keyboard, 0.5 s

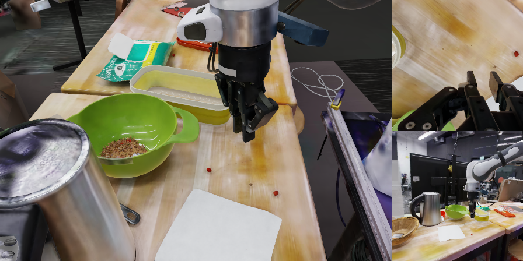R 82 346 408, 10 100 -1, 48 -6 -88, 24. Camera 439, 0 65 76, 100 0 0

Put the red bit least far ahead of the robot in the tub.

> d25 f11 s37 q7 j2
